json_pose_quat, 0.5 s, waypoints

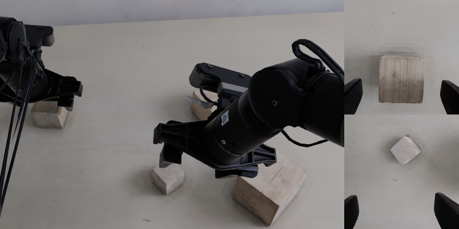R 282 -32 154, 16 38 -91, -3 -92 -39, 79. L 473 219 64, 26 -4 -97, -14 -99 0, 84. Camera -18 12 686, 59 -3 -81, -5 -100 0
{"right": {"position": [0.282, -0.032, 0.154], "rotation": [0.196, -0.977, 0.030, -0.077], "gripper": 0.079}, "left": {"position": [0.473, 0.219, 0.064], "rotation": [0.010, 0.989, -0.072, 0.131], "gripper": 0.084}}

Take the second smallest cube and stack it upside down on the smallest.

{"right": {"position": [0.272, -0.038, 0.171], "rotation": [0.229, -0.966, 0.115, -0.025]}, "left": {"position": [0.480, 0.219, 0.032], "rotation": [0.009, 0.988, -0.074, 0.134], "gripper": 0.085}}
